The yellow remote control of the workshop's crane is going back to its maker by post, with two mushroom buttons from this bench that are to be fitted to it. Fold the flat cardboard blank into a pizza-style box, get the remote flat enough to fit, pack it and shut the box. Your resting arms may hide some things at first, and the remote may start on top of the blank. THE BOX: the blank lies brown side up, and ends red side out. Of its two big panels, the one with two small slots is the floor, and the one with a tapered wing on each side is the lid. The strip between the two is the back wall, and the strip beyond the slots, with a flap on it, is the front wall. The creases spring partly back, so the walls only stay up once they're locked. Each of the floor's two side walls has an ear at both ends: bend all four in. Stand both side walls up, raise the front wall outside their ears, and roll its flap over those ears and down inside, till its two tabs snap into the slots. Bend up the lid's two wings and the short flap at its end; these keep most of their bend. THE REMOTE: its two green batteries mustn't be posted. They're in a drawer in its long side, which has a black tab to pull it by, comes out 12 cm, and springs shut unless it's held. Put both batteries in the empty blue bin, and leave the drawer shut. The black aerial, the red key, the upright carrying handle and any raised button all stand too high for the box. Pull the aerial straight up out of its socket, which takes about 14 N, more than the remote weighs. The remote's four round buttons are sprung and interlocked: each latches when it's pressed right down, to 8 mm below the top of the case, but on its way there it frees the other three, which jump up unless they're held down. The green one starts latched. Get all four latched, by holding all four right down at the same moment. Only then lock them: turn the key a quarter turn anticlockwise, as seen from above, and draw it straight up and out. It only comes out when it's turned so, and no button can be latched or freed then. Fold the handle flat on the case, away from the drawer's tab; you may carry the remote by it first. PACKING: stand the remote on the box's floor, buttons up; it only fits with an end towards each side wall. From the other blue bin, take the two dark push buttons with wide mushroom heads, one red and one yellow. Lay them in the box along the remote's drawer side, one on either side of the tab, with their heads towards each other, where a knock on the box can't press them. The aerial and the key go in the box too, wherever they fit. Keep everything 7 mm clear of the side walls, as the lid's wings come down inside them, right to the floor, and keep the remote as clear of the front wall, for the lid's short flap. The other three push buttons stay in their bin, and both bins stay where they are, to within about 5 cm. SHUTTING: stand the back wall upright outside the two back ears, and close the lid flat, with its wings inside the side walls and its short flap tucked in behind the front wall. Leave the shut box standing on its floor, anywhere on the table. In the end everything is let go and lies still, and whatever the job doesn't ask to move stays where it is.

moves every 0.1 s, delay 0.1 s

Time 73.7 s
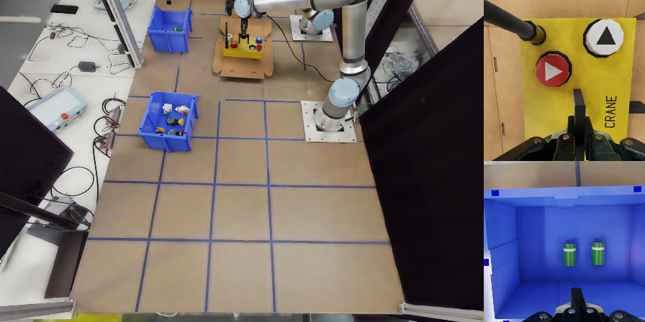C562 R405701593500600500503500600000 L506725562500600500506500600010

L503502506
L501501503
hold
hold
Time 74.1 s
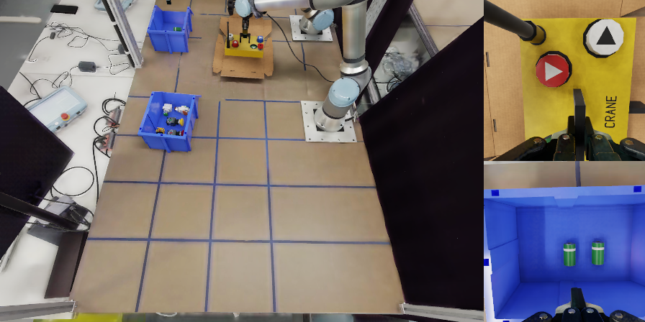C562 R405701593500600500503500600000 L507726565500600500505500600010

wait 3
L499506500
L499511500
L499517500
L500521499500499500490
L500524499
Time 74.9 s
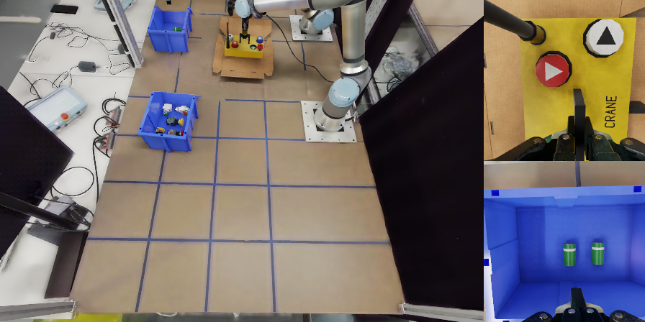C562 R405701593500600500503500600000 L507727565500600500505500600010

L500525499
L500519499
L500513499
L500508499
